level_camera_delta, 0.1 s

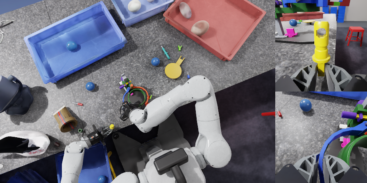R -73 1096 183, -41 79 46, 75 0 66, 8. L -173 1210 56, 80 32 51, 53 2 -85, 11. Camera 1257, 0 97 24, 100 0 0

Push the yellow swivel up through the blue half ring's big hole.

R500500500500500500492 L551488537508508486489
